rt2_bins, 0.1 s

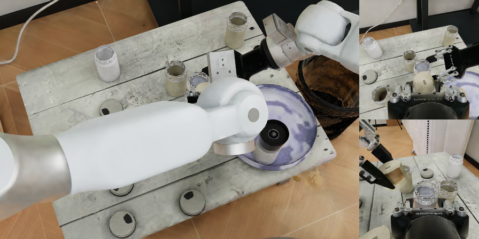R 584 -89 404, 22 78 -58, 96 -27 0, 53. L 526 -74 476, 56 -15 -81, -27 -96 -1, 46. Camera 123 156 1265, 42 -18 -89, -39 -92 0

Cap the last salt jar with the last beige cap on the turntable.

0 128 128 128 128 128 128 224 128 128 128 128 128 128 251
